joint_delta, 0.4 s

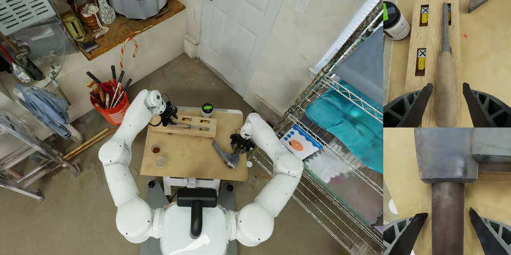R joints -10 -47 -14 -64 0 -48 73, 432 -268 15, -24 11 -97, 42 91 0, 58. L joints 13 -58 -13 -55 -16 14 -77, 556 111 148, 4 -46 -89, -99 7 -8, 43. Camera -31 25 1220, 45 -1 -89, 3 -100 2

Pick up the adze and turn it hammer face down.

R500500500500500504500442 L500500500500500500500501
